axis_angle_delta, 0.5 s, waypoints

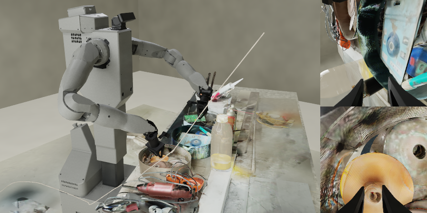R 437 -217 49, 17 34 -93, 89 -46 0, 23. L 588 116 186, -2 -82 -57, 1 57 -82, 31. Camera 976 -1649 907, -33 88 -34, 94 35 0

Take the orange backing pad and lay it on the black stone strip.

right position: 0.3 0.7 4.0; rotation: -0.83 0.54 -0.15 0.2; gripper: 0.0
left position: -10.9 2.9 1.8; rotation: -0.53 -0.20 0.83 17.7; gripper: 4.0
